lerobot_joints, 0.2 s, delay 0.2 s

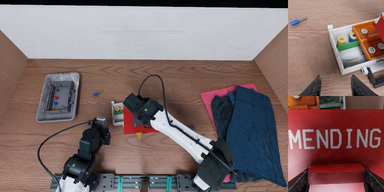R joints 48 103 87 -62 9 42, 277 10 152, 25 4 -97, 9 -100 -1, 56. L joints -18 35 19 -21 -8 -5, 244 200 148, 80 -10 -59, -13 -99 -2, 32. Camera 41 18 876, 45 -1 -89, 0 -100 1
{"right_j1.pos": 47.8, "right_j2.pos": 103.3, "right_j3.pos": 87.0, "right_j4.pos": -62.4, "right_j5.pos": 9.1, "right_j6.pos": 41.5, "right_grip.pos": 62, "left_j1.pos": -18.3, "left_j2.pos": 35.0, "left_j3.pos": 19.3, "left_j4.pos": -21.2, "left_j5.pos": -7.8, "left_j6.pos": -4.8, "left_grip.pos": 35}

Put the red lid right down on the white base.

{"right_j1.pos": 47.9, "right_j2.pos": 114.0, "right_j3.pos": 102.6, "right_j4.pos": -65.0, "right_j5.pos": 8.9, "right_j6.pos": 40.0, "right_grip.pos": 46, "left_j1.pos": -18.3, "left_j2.pos": 35.0, "left_j3.pos": 19.3, "left_j4.pos": -21.2, "left_j5.pos": -7.8, "left_j6.pos": -4.8, "left_grip.pos": 36}
